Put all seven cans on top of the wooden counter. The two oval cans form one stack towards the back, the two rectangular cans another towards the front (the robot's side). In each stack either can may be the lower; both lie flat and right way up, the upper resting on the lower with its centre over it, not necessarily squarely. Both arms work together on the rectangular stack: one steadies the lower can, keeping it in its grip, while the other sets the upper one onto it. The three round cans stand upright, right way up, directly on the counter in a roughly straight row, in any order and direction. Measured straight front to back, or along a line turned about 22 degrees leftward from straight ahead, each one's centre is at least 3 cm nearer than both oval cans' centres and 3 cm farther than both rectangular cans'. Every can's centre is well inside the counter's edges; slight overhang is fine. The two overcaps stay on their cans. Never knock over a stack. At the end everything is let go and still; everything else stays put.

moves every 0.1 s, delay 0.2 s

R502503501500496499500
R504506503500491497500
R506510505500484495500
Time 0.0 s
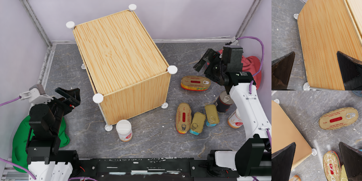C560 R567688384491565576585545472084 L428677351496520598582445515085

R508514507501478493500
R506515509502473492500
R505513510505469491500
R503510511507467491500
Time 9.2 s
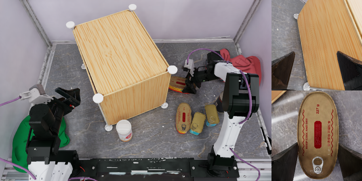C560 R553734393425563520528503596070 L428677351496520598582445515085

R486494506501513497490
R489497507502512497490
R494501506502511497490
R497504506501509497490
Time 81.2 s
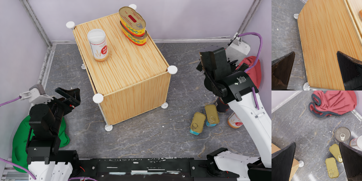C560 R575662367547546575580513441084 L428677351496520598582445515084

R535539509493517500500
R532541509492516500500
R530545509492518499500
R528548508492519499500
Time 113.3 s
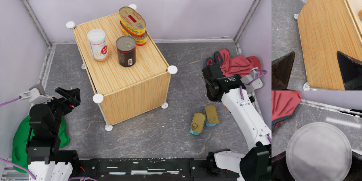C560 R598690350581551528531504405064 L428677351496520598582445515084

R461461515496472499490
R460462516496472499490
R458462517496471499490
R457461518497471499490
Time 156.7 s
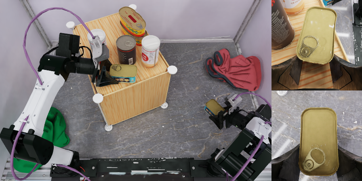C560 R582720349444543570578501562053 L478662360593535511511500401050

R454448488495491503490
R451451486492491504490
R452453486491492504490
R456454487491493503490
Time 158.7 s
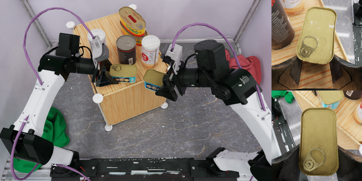C560 R512649341418548530538507592053 L478662360593535511511500401050

R459476539508511502490
R460480540508511502490
R469483537508512502490
R472484535508511503490
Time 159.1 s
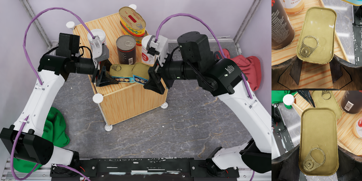C560 R502646346419549532539507592053 L478662360593535511511500401050

R475485532509511503490
R476485530509510504490
R481486526509510504490
R484488526509509504490
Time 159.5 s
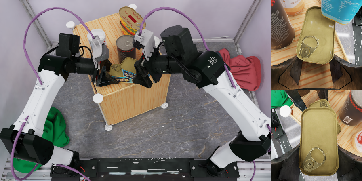C560 R494646351420550533541506591053 L478662360593535511511500401050

R485486526510510505490
R485484526510509506490
R484484526511509506490
R485483525511508506490
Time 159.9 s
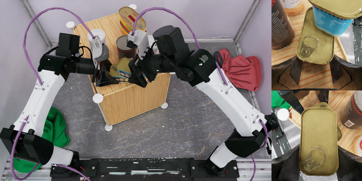C560 R490648353421552533542507590053 L478662360593535511511500401050

R485484525511508506490
R486484525511508506490
R486486525511508506490
R487486524510508506490
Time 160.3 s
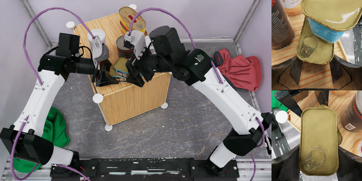C560 R488649354421552533542507590053 L478662360593535511511500401050

R489486522510508506490
R490486521510508505490
R491486521510508505490
R491487520509508505490
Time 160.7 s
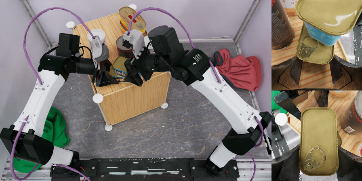C560 R487649355421551533542506590053 L478662360593535511511500401050

R491487521509508505490
R492488520509508505490
R494489518508507504490
R496491515506506503490
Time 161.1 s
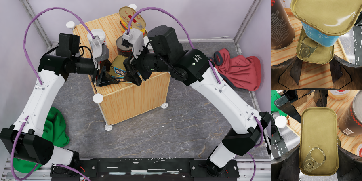C560 R486648356421550536544505590053 L478662360593535511511500401050

R497494511504504502490
R498497506503502502490
R499498503
hold
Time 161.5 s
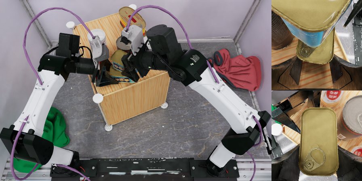C560 R485646360422546543549501587053 L478662360593535511511500401050

R501498497
R502497497
R502498497
R502498496
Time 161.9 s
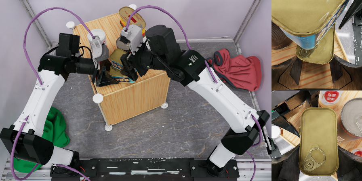C560 R484646361422545544549501587053 L478662360593535511511500401050

R502497497
R502497497
R502496497
R502496497
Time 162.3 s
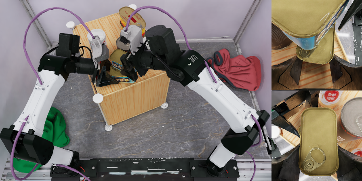C560 R484647361422545544549501587053 L478662360593535511511500401050

R502497497
R502497497
R501498498
hold
R500502500
R500503500
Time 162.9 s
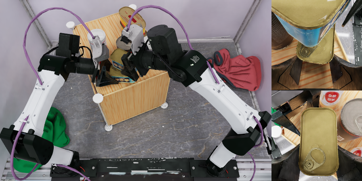C560 R485645360421544544549501587053 L478662360593535511511500401050

R500503500
R498505501
R497507502
R496509502
R495509503
R495507503
R494503504
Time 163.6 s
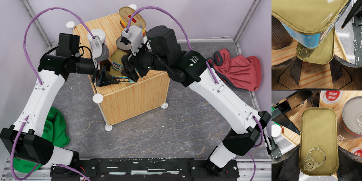C560 R485647360422545543549501587053 L478662360593535511511500401050

R494502504
R494501503
R495499503
R495499503
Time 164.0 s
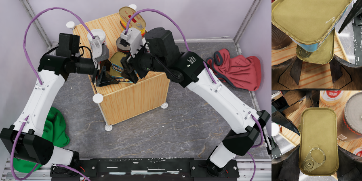C560 R484650360422546542549502587053 L478662360593535511511500401050

R497499502501500501522
R497499502501500501522
R497499502501500501520
R499503501
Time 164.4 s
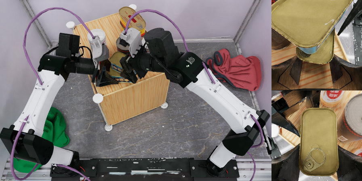C560 R484649361421545543548501588063 L477662360593535511512500401050

R500506500
R500508499498501497500
R500508499498501497500
R500508499498501498500
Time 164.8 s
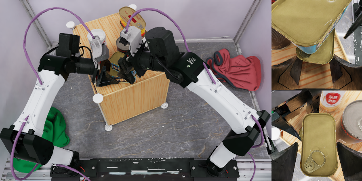C560 R483647361420542544548501588074 L477662360593535511512500401050

R502507501498501498500
R503507502498501498500
R503507502498501498500
R502506502
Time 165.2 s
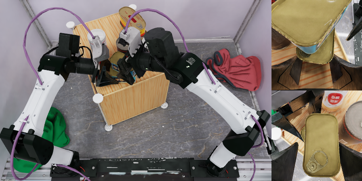C560 R482647360420542543548501588074 L477662360593535511512500401050

R502505503
R501504503
R500503503
R499503502
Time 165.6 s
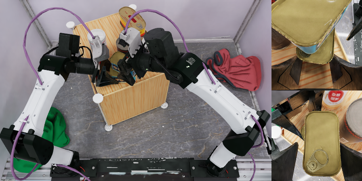C560 R483648360421544542548501588074 L477662360593535511512500401050

R499503501
R499503501
R499503502
R499502501
R499501501
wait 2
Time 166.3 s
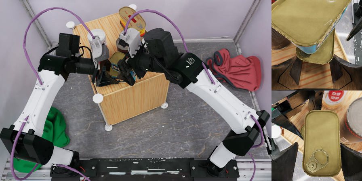C560 R483649360421544542548501588074 L477662360593535511512500401050

hold
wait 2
R507492498 L500500500500500500523
R514484495 L500500500500500500523
R525476489 L500500500500500500521
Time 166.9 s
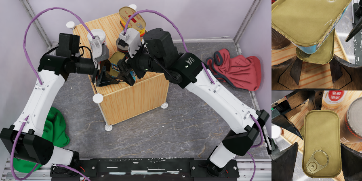C560 R483649360421544542548501588074 L477662360593535511512500401050

R533466482 L501501498
R534460477503499502500 L501501497
R538454471504498503500 L495500497
R541451468504497504500 L489499496498501498500
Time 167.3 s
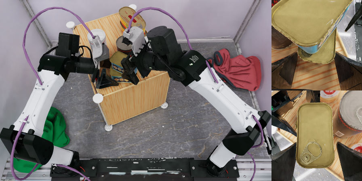C560 R488649360424548543550502586074 L477662361593536512512502401071

R538457470504496503500 L486498496
R536463471503496502500 L477495495499499495500
R531470472503495501500 L473492494500498493500
R525475475502495501500 L474491493500499492500
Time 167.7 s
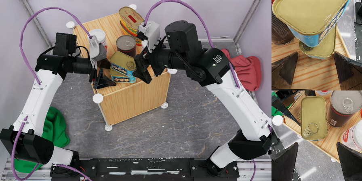C560 R498639356423546545552503585074 L474661361592536513514501401072

R518481480503496501500 L478488490501499491500
R512483483503496501500 L485486487501500490500
R508485485504496501500 L489485487501500489500
R506485487504496502500 L492484487502501489500
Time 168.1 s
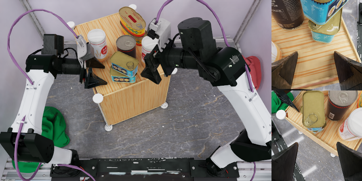C560 R504635352424547544552504586074 L465661362592534519520500402072

R505484488505496502500 L497484488502503489500
R504484489505496502500 L498484489502503489500
R504484490504496502500 L498484490502502489500
R504487492504497502500 L497484490503501489500
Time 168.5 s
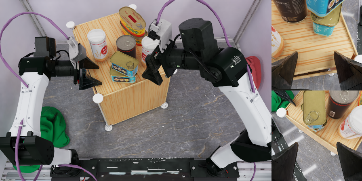C560 R505635351424548544551503586074 L460660361593530523524500403072

R503494495 L498484490503501488500
R500501498 L500483491504502489500
R498505502 L502483493504503490500
R497508505 L504485495503504491500
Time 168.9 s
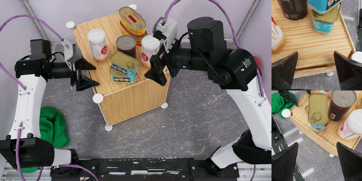C560 R506630348421543543548500588074 L458659360593527525527499404072

R497508505 L505486495503504492500
R497508505 L505487495503504493500
R496508504 L505487495503504493500
R497507503 L504488496503503493500
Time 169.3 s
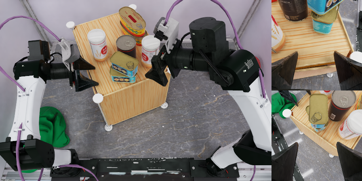C560 R506629348421543543548500588074 L458658359593525525527499404072

R498505502 L503490496502503495500
R500503501 L502493497502502496500
R500500500 L502496498
R500500500 L501499499
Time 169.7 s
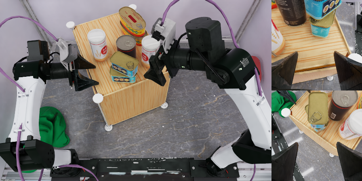C560 R506631349421544543548501588074 L458656359595520524524500403072

R501498500
R501498500
R501498500 L499503500
R500498500 L499502500
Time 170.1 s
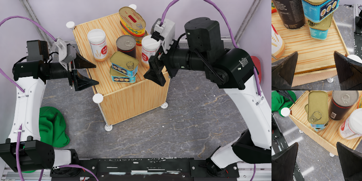C560 R506632349421545542548501588074 L459655358596518523523501403072

R501498500 L499502500
R501498500
R501498500
R501498500
R500498500
R500498500
R500498500
R501498500
R501498500
R501498500
R501498500
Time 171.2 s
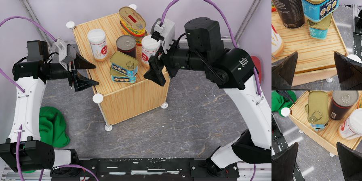C560 R506632349421545542548501588074 L459655358596518523523500403072

R500498500
R500498500
hold
hold
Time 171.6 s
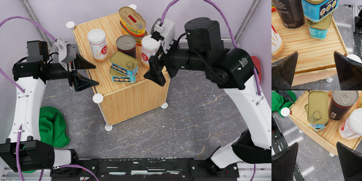C560 R506632349421545543548501588074 L459655358596518523523500403072

hold
hold
hold
hold
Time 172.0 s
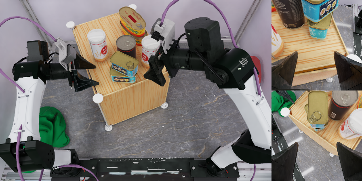C560 R506632349422545543548501588074 L459655358596518523523500403072

hold
hold
hold
hold
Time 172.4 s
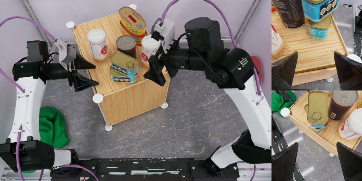C560 R506632349421545543548501588074 L459655358596518523523500403072

done
